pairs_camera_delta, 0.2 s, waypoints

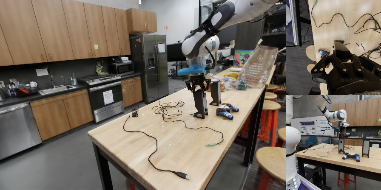R 324 4 800, 20 96 19, -70 0 72, 51. Camera 399, -8 -95 -30

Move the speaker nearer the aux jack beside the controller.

position x=-7 y=+8 z=+7 rotation rx=+0.3 ry=-0.1 rz=+1.6 grip=+37
